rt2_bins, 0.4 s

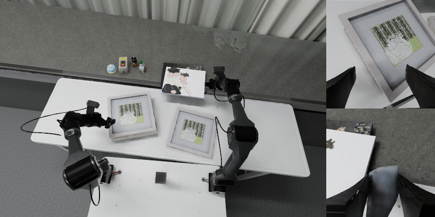R 518 -266 175, 65 6 -76, 12 -99 2, 39. L 245 310 154, 46 -34 -82, -29 -93 22, 85. Camera -110 6 1001, 46 1 -89, 7 -100 2

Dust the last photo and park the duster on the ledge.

0 169 105 119 131 125 111 255 128 128 128 128 128 128 37
